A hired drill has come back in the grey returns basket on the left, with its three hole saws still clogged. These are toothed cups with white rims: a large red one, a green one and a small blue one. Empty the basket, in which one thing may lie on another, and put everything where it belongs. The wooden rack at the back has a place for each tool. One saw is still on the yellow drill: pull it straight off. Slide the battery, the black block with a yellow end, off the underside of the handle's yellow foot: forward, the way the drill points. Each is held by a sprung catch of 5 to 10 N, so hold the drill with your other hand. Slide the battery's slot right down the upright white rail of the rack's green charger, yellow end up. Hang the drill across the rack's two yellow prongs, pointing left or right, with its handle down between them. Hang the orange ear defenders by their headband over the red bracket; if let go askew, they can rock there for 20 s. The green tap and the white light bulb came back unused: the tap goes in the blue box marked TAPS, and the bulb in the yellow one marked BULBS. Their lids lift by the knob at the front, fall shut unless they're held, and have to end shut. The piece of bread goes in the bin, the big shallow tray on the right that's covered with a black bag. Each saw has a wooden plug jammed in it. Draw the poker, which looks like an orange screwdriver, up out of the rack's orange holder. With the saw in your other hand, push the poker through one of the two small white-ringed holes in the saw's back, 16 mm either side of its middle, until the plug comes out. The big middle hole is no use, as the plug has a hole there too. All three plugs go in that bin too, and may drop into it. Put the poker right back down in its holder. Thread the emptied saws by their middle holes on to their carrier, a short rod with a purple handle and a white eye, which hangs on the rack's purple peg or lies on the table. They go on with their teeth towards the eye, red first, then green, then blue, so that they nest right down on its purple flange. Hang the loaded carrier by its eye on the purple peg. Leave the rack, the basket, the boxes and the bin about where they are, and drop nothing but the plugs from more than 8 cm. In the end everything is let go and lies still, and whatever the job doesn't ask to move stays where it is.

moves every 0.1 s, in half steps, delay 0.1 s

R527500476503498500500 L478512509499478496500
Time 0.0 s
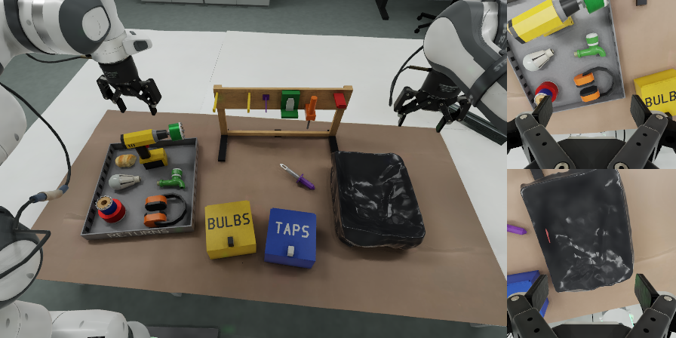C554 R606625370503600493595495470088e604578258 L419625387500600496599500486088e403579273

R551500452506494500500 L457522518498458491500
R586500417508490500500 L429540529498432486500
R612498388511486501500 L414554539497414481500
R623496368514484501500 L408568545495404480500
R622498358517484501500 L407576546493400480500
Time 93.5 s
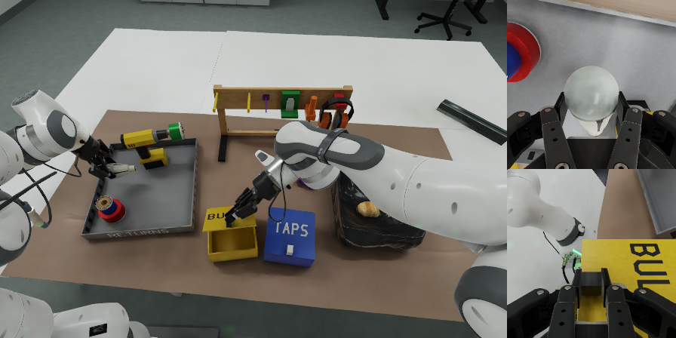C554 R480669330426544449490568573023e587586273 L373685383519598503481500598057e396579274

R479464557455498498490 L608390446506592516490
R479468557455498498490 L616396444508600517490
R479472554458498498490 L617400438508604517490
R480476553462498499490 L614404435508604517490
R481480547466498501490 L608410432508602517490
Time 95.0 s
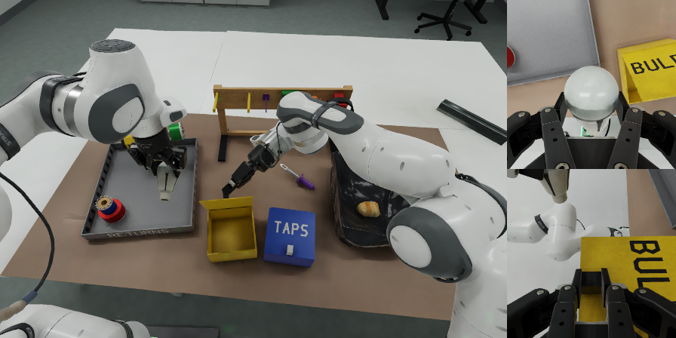C554 R478662345430521432497595531023e583605296 L444644346497600495597502476057e400578239

R482492510500504508490 L573524413505602517490
R484492509500504508490 L561536421505600514490
R485492508501504507490 L552542429504598513490
R491492505 L545550443505600512490
R496492504 L542554454507602510490
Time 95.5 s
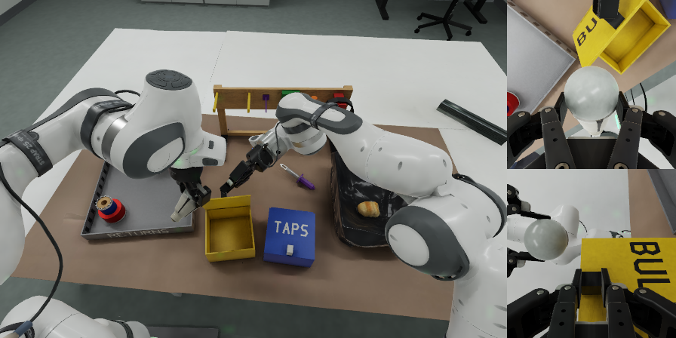C554 R476662346428518433496595530023e583606297 L461650330489599496561504421057e397579236

R501492501 L539558465507604507490
R503492500 L536560471507606507490
R503492500 L531560480505604506490
R504492499 L529560487505602506490
R503492497 L529560496505602506490
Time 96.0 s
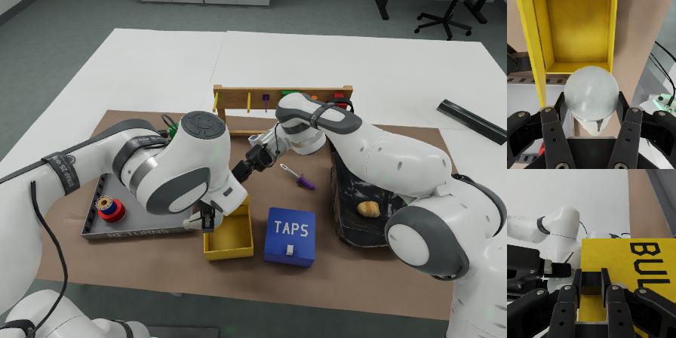C554 R475662346428518433495595532023e583606297 L470661323487599503497502400057e394579237

R503494497 L530560500505604506490
R503494497 L529562506505606506490
R502494496 L531566510505608506490
R502494496 L530564513505606506490
R503496494 L530564513504602504490
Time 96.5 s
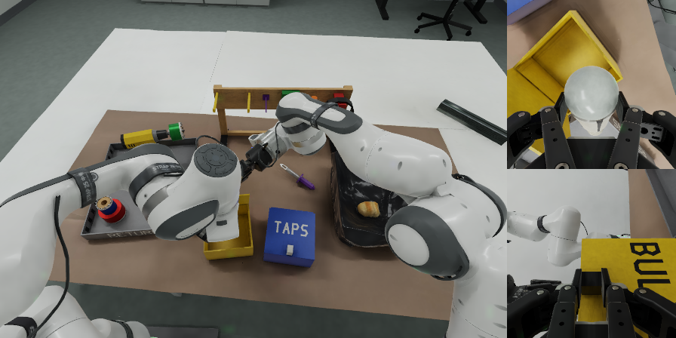C554 R475661347427518434494595532023e583606297 L476671321490599511434501425057e392578240

R503496494 L525554513504586504490
R503496494 L522544512506570503490
R504498496 L514528512506544503490
R503498497 L509516510507526502490
R503500497 L507508510507512502490
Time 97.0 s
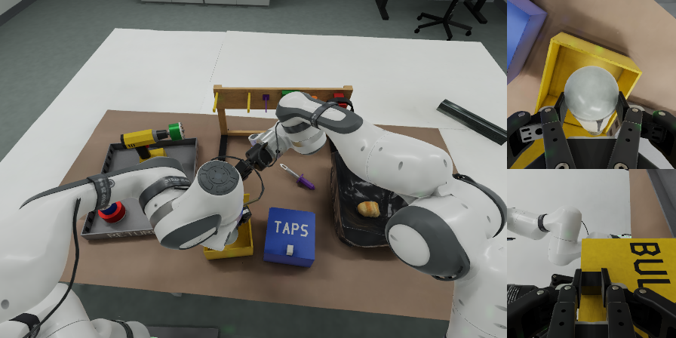C554 R475661346428518433494595532023e583606297 L479678322493599513410500457057e392578243

R503502497 L505506512508508500490
R503502497 L504506510508506500490
R503502497 L504506510507504499490
R503502497 L503506506
R503502497 L501504504
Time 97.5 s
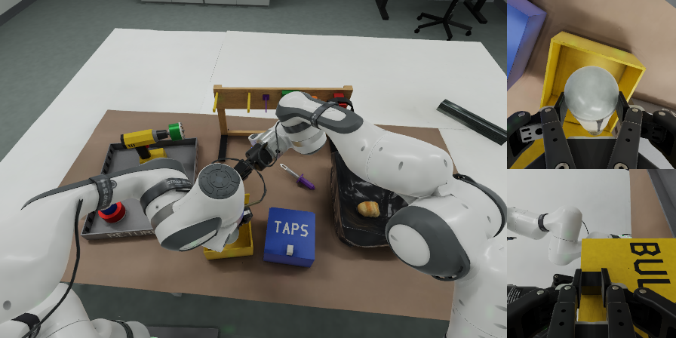C554 R475661346428518433494595532023e583606297 L479678323494599516408501460057e392578244

R503502497 L500502503
hold
hold
hold
hold
hold
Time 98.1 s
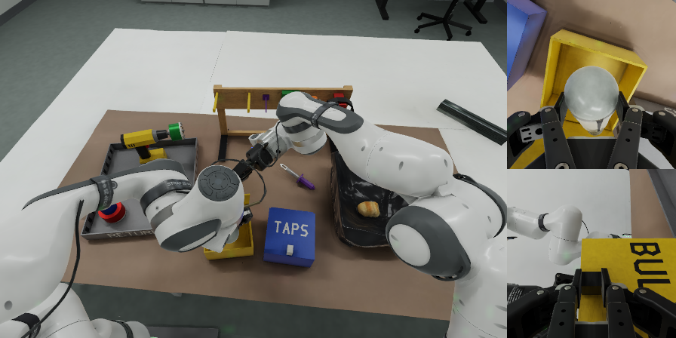C554 R476661346428518433494595532023e583606296 L479679323494598516408501460057e392578244

hold
hold
hold
hold
L495506510500500500490
L489512518
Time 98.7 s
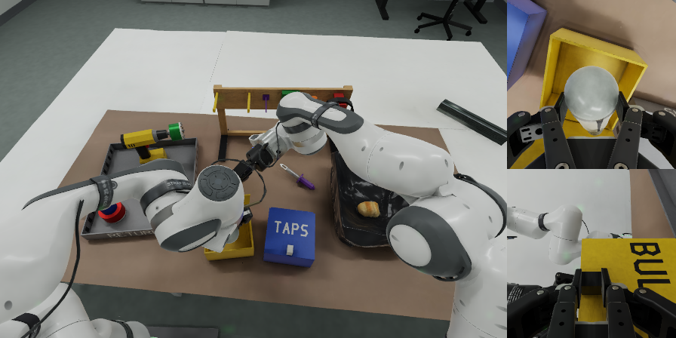C554 R476661346428518433494595532023e583606296 L479679323494598516408501460057e392578244

L487530525500502503490
L487546528
L492566524
L493578519
L495586515
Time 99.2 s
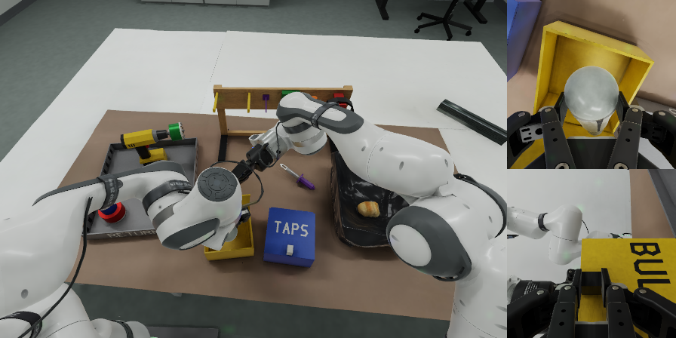C554 R476661346428518433494595532023e583606296 L478686326494598517408501461057e394577247

L495590512
L494584511
L495576510
L495560510
L495546510
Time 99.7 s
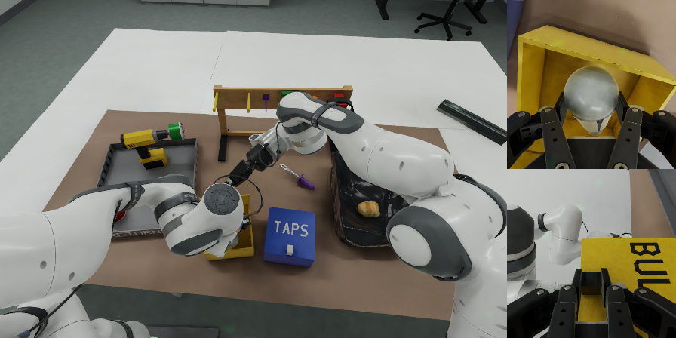C554 R476661346428518433494595532023e583606296 L478702327494598516408500461057e401576253

L495530510
L495520510
L495510510
L494506508
L494502508
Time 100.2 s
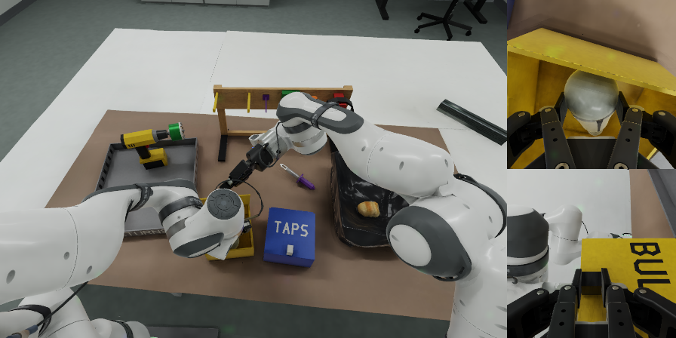C554 R476661346428518433494595532023e583606296 L478706327493599516408500461057e404577256

L494502508
L494502508
L494502508
L495502507
L498502504
hold
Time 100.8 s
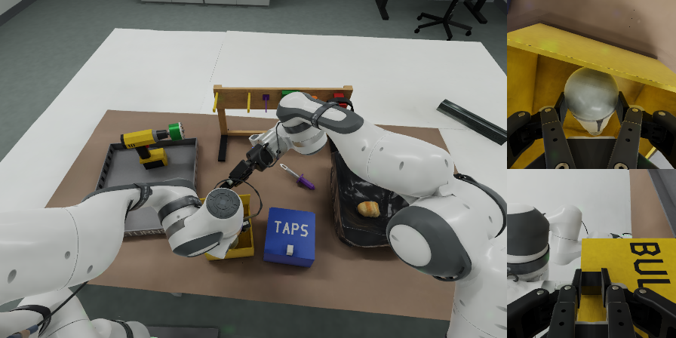C554 R476661346428518433494595532023e583606296 L477706328493598516408500461057e404577256

hold
hold
L501500499500502500516
L500500500500500500516
L500500500499500499516
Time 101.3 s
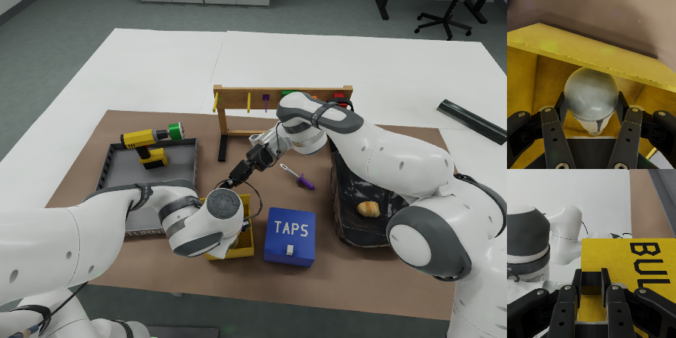C554 R476661346428518433494595532023e583606296 L477706328493598516408500461063e404577256

L500500500499500499511
hold
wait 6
L500480497
L502462496
L502434496
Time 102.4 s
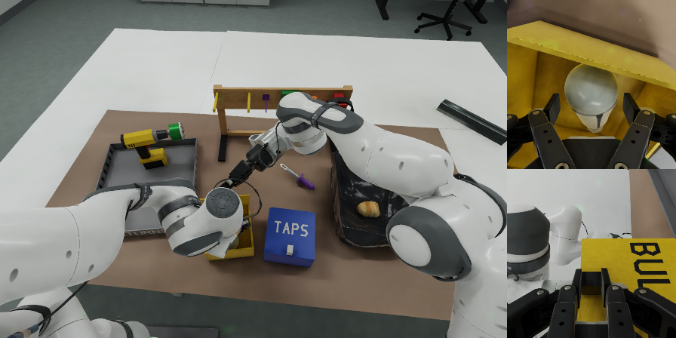C554 R476661346428518433495595532023e583606296 L477706328494599516408501460073e403577255

L499406496
L496382490
L497368481
L493364466
L491366457
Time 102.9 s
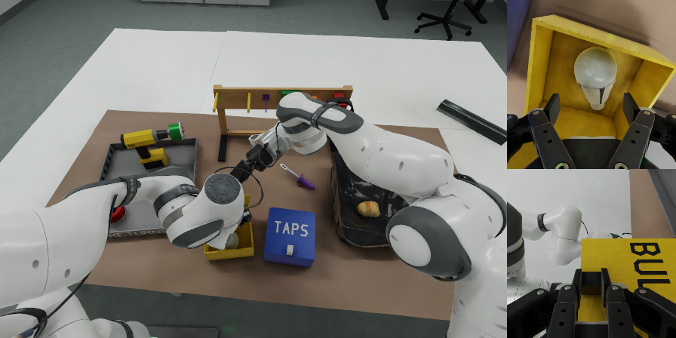C554 R476661346428518433495595532023e583606296 L478690329493599516408500460073e398577250

L461384457
L433400461
L397422469
L371440476
L354454478
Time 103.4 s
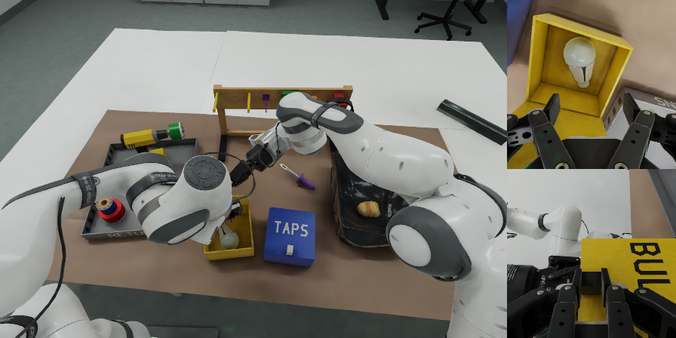C554 R476661346428518433495595532023e583606296 L468674326493599515408499460073e385580238

L345460478
L342460480
R500500500503500500490 L339460483507504502500
R502500493508500500490 L353458501510510508515
R502502487513500502490 L365456517512516516515
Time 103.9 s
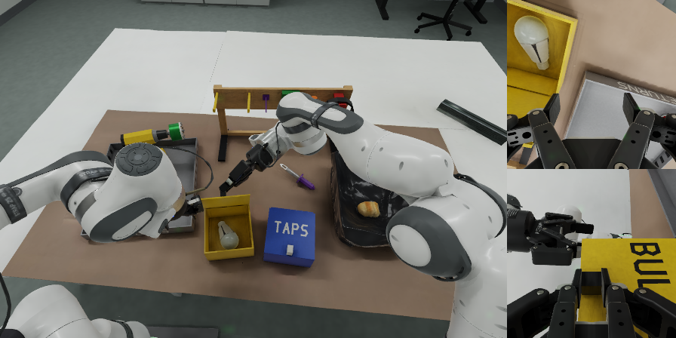C554 R476661346428518434495595532023e583605296 L442668326493599514408499461074e373587226

R504506478518500502490 L396454558517534536514
R509512468525498504490 L423452594518548553500
R512520457531498504490 L443450624522556569500
R517524450537498505490 L455448648524560575500
R519530443539498505490 L460458662528560579500
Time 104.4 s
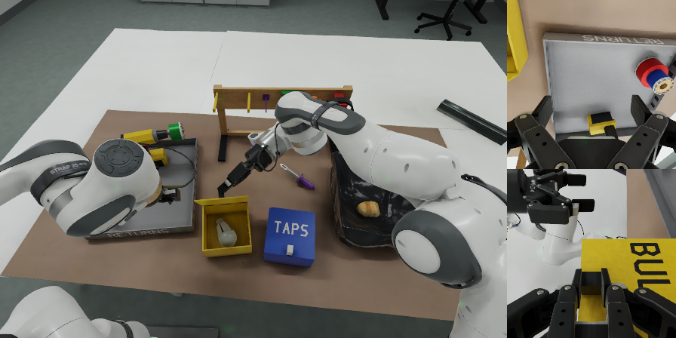C554 R474660344426524437493590543023e583601291 L426660342472590533404475487088e373588225

R522532440542498505490 L459466666533560578500
R523536436548496505490 L453482660536558578500
R525540432551496505490 L447490650539556576500
R525544432554496506490 L448508633537552577500
R526548431554496506490 L451524616537546574500
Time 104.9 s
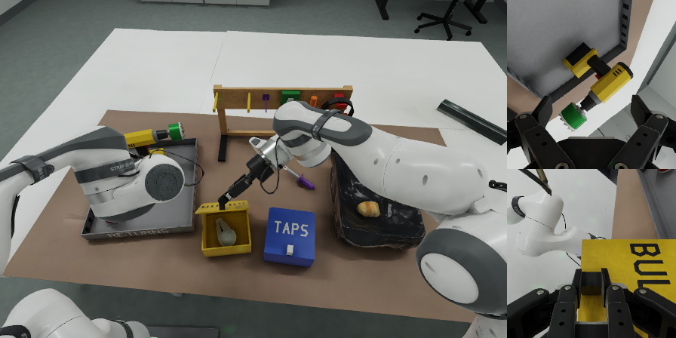C554 R475665336425537445490576565023e585591281 L417658372454558567428431510088e386580236

R526550433554496506490 L459540607536542573500
R526552433555496507490 L469552606534540574500
R525552438553498508490 L477566606531540577500
R523552442553498508490 L483572607531538580500
R521554446551498508490 L495566596526532568500
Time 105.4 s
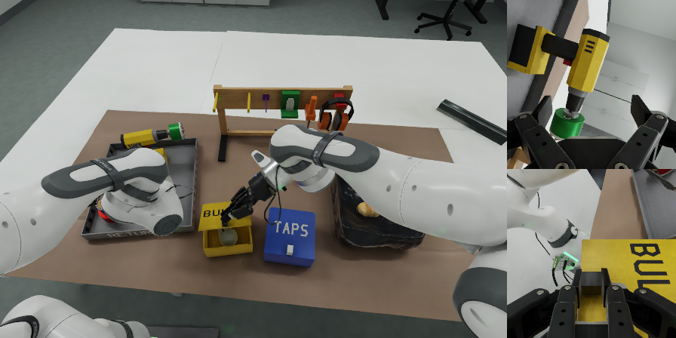C554 R477673328424550459487550586023e587584268 L406669389456519588475403508088e398577253

R520554447551498508490 L503556584523528555500
R519552453548496508490 L514526563517518533500
R519552456546496507490 L516496548515512516500
R518548460544496507490 L521474535512508505500
R516548464542496505490 L520460525514506501500
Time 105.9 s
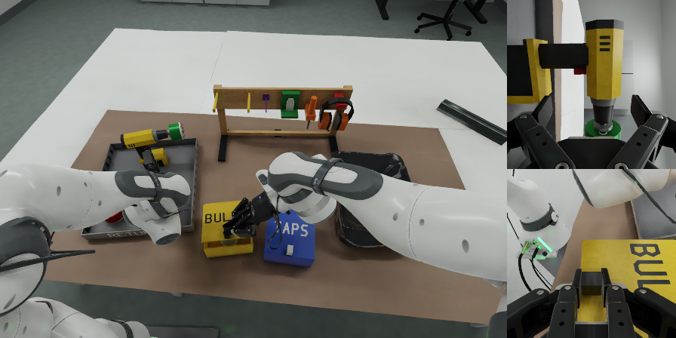C554 R478682323421556475487524596023e587581259 L405682397462505593500400506088e407579274

R516544470538496503490 L516458521513506499500
R516540472532496503490 L515462519513506499500
R515534475528494501490 L512470513510504499500
R515528478524494500490 L505480506507502499500
R514522479518496500490 L504488502
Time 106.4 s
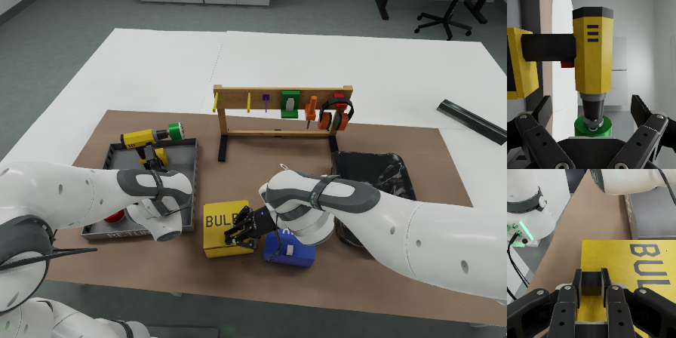C554 R478688321419557485486506599023e587580256 L407677400464501593501400501088e407579274

R512518484516496499490 L501496499
R512512484511496501490
R512510484510496499490
R511508485508496500490
R511508485507496499490
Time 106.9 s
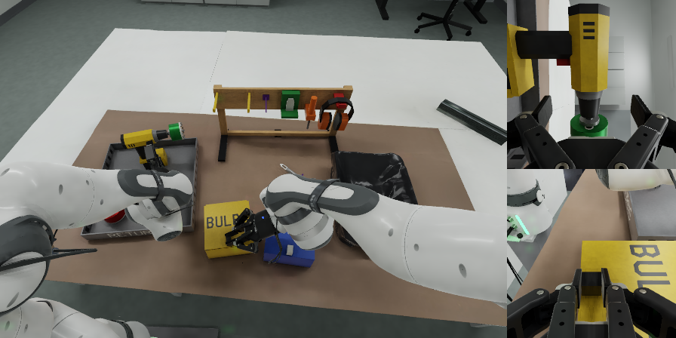C554 R479690320419557487486502599023e587580256 L407677400465500594500400500088e407579274

R511508485507496499490
R509506486506498500490
R508502488
R505500490
R502500493
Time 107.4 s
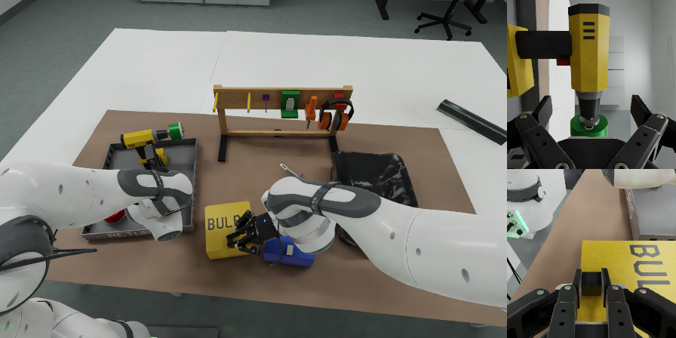C554 R480690319419558488485499599023e587579255 L407677400465500594500400500088e407579274

hold
hold
R497500503
R497500503
R497500503
R497500503
R497500503
R497500503
R497500503
R497500503
R497500503
R497500503
R497500503
R497500503
R497500503
R497500503
R497500503
R497500503
R497500503
R497500503
R497500503
R497500503
R497500503
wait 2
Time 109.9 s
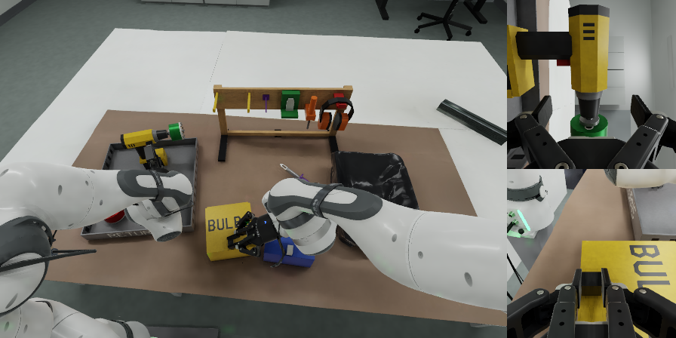C554 R480690318419558488485499599023e587579254 L407677400465500594500400500088e407579274

hold
hold
R500500500501500499527
R500500500501500499527
R501500499501500499527
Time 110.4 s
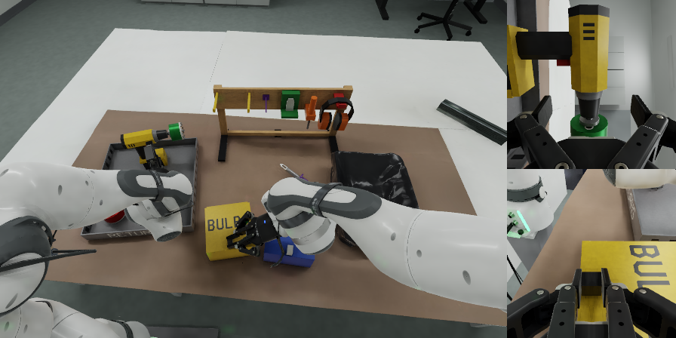C554 R480690319419557488484499599029e587579255 L407677400465500594500400500088e407579274

R503502500499500499521
R506506497497500497509
R507508496
R507508496
R507508496
R507508496
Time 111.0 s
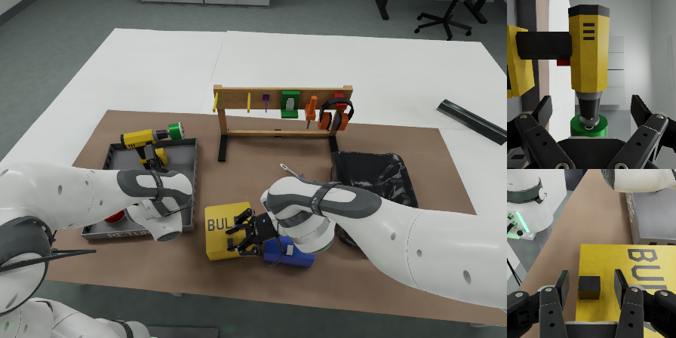C554 R479690319419557488484498599050e587579255 L407677400465500594500400500088e407579274

R507506496
R507504496
R506502497
R516486499
R525470501
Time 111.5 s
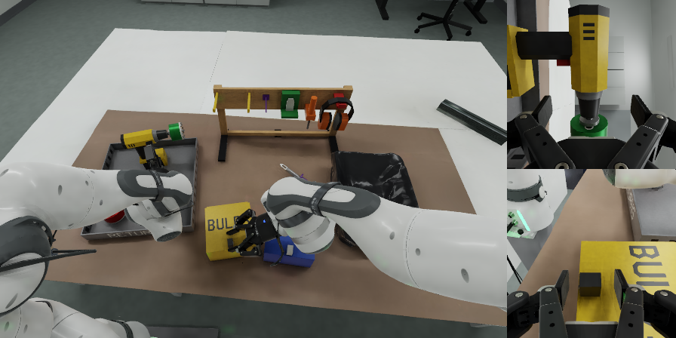C554 R480691319419558487484499599050e588579254 L407677400465500594500400500088e407579274

R537452502
R545434502
R545432497
R544436492
R532454488
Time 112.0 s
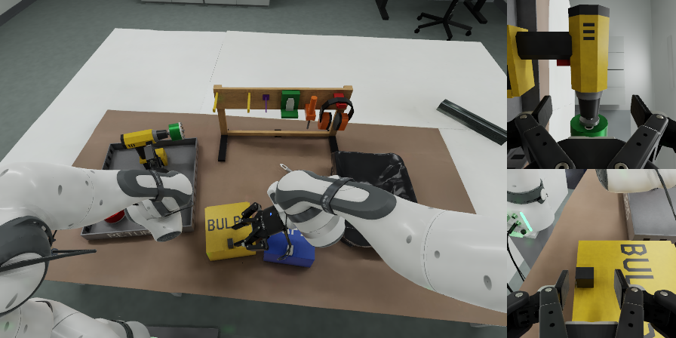C554 R485683321420558487484500599050e590578251 L407677400465500594500400500088e407579274

R521470487
R512482486
R509488489
R508490490
R506488492
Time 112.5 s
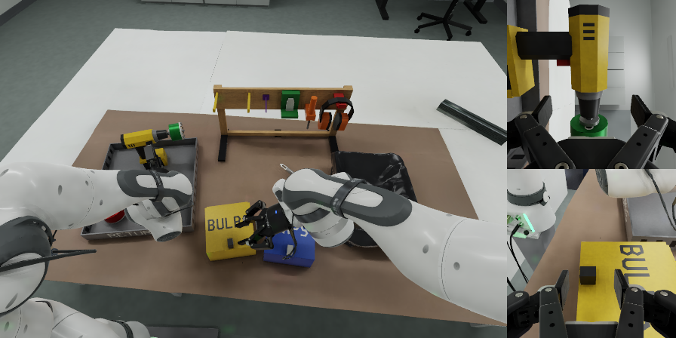C554 R487681321420558487484500599050e592577246 L407677400465500594500400500088e407579274

R506488492
R505490493
R504492496
R503496497
hold
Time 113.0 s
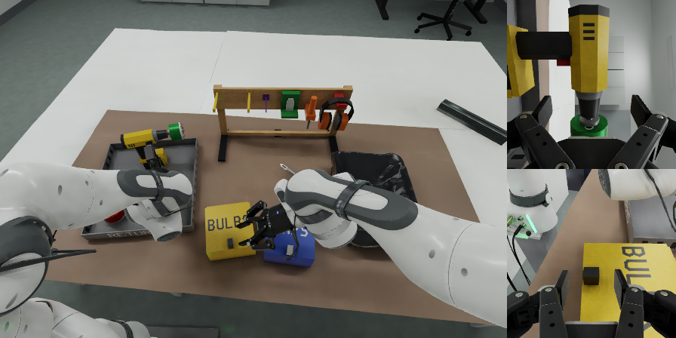C554 R488679320419558488484499599050e593577245 L407677400465500594500400500088e407579274

hold
R497504500
R496502501
R496502501
R496502501
R496502501
R496502501
R496502501
R496502501
R496502501
R496502501
R496502501
R496502501
R496502501
R497502503 L493500519
R497502503 L487500539
R498500504 L477500564
R498498504 L471504585
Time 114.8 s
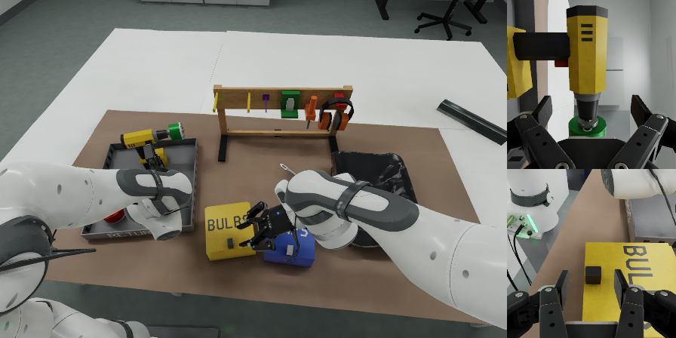C554 R488680319420558487484500599050e593577244 L406675402464499593500400499088e407579275

R498498504 L470512589
R498498504 L473522586
R498498504 L481528571
L486528559
L493526544
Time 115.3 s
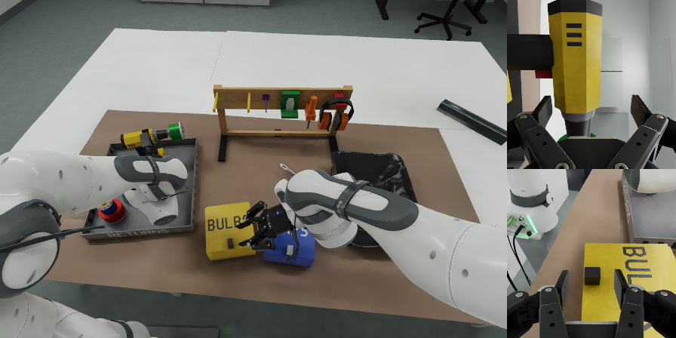C554 R488680320419558487484499599050e593577245 L402674412464499593500400499088e407581279

L494524532
L496520525
L496520522
L495520521
L495520521
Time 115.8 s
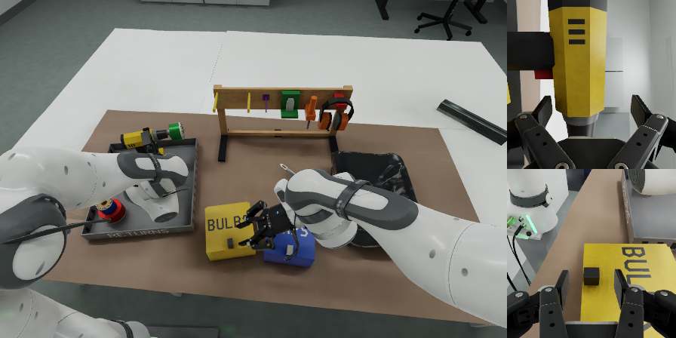C554 R488680320419558487484499599050e593577245 L402674414464499593501400499088e407582282

L493518519
L498514515
L501508510
L503504503
hold
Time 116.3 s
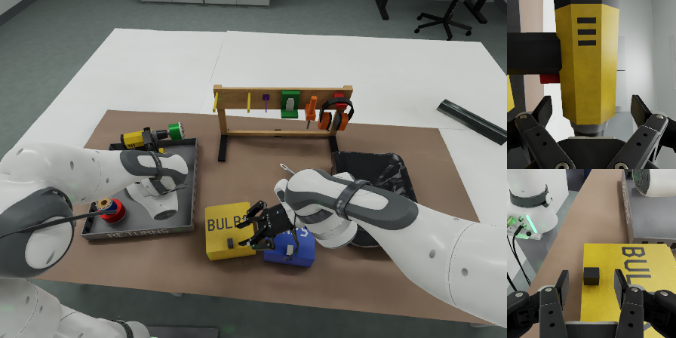C554 R488680320419558487484499599050e593577245 L401677417464500593501400501088e408583285

L502496496
L502494496
L502494496
L502494496
L502494496
L502494496
L500494494
L499494496
L499494496
